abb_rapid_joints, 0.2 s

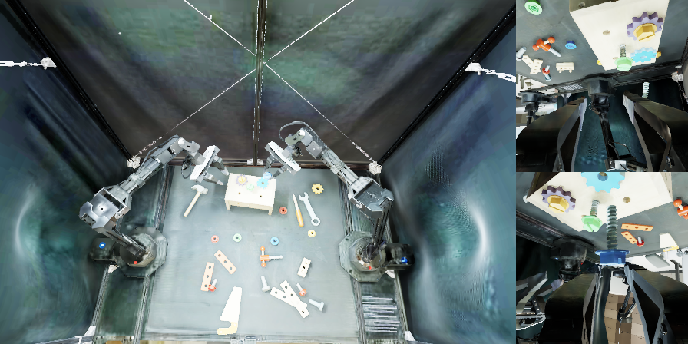R joints -50 20 -23 41 88 82, 259 -47 253, -39 52 -76, -68 -71 -14, 23. L joints 56 2 5 -42 76 -96, 241 122 252, -24 -63 -74, 93 -37 1, 36. Camera -209 10 1240, 44 -2 -90, 1 -100 3
T_ROB_R: MoveAbsJ [-50.0,20.5,-22.6,41.1,88.2,81.9], vmax, fine, tool0;
T_ROB_R: g_MoveTo 22.8;
T_ROB_L: MoveAbsJ [55.8,1.6,4.6,-42.2,75.9,-95.6], vmax, fine, tool0;
T_ROB_L: g_MoveTo 35.6;

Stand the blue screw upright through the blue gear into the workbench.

T_ROB_R: MoveAbsJ [-52.4,24.7,-24.1,49.3,88.8,85.7], vmax, fine, tool0;
T_ROB_R: g_MoveTo 11.6;
T_ROB_L: g_MoveTo 35.4;
